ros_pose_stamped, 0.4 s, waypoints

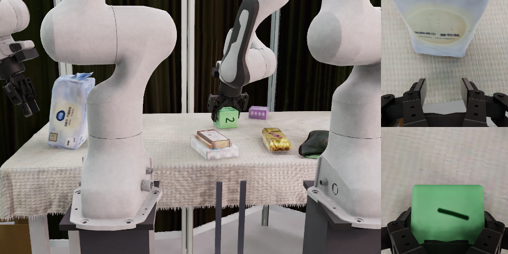R 576 -37 31, 36 10 -93, 26 -97 0, 71. L 377 560 107, -3 -38 -93, -100 6 0, 43. Camera -817 114 375, 97 -2 -26, -2 -100 0
right_pose: {position: {x: 0.5762, y: -0.0366, z: 0.0313}, orientation: {x: -0.973, y: -0.127, z: -0.189, w: 0.024}}
right_gripper: {position: 0.0705}
left_pose: {position: {x: 0.3773, y: 0.5601, z: 0.1070}, orientation: {x: 0.671, y: -0.716, z: 0.131, w: 0.141}}
left_gripper: {position: 0.0428}

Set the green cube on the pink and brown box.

right_pose: {position: {x: 0.5769, y: -0.0378, z: 0.0325}, orientation: {x: -0.974, y: -0.127, z: -0.187, w: 0.025}}
right_gripper: {position: 0.0237}
left_pose: {position: {x: 0.3773, y: 0.5602, z: 0.1070}, orientation: {x: 0.672, y: -0.715, z: 0.131, w: 0.141}}
left_gripper: {position: 0.0426}
